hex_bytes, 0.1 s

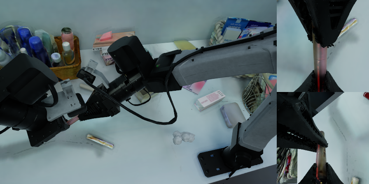R -79 448 233, -77 47 -43, -3 64 77, 12. L -125 465 210, 39 89 25, 50 3 -87, 12. Camera 574, 11 81 57, 99 -13 0

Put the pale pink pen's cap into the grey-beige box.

7FE80B79C7F27F4804FFF7E27F880C800800800FFF
